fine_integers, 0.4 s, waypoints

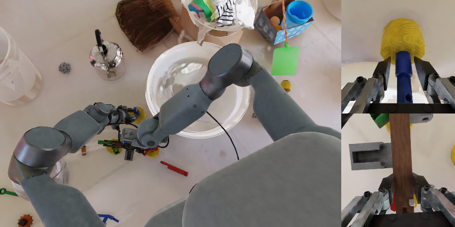R 356 111 107, 13 23 -96, 86 -51 0, 28. L 515 60 75, 13 -50 -85, 97 25 0, 38. Camera 110 68 1198, 28 -14 -95, -44 -90 0
35568,11129,10719,-26002,-14761,-3479,2798,51504,6025,7519,16352,21118,-4548,3775

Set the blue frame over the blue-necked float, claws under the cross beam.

35574,11155,10732,-26001,-14756,-3487,0,51102,7710,10335,16367,21138,-4509,3902
